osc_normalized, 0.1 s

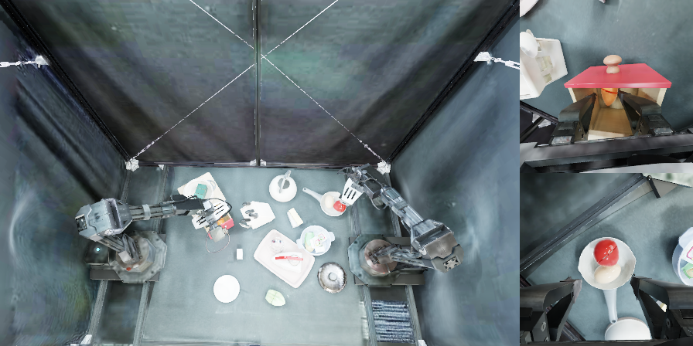R 224 -351 149, -2 -1 -100, -83 55 1, 55. L 153 160 57, 9 -20 -97, -49 84 -22, 42. Camera -228 -13 1246, 45 0 -89, 1 -100 0

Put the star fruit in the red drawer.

[0.000, 0.000, 0.000, 0.000, 0.000, 0.000, -0.82, -0.004, 0.005, 0.041, -0.003, -0.002, 0.001, -0.36]
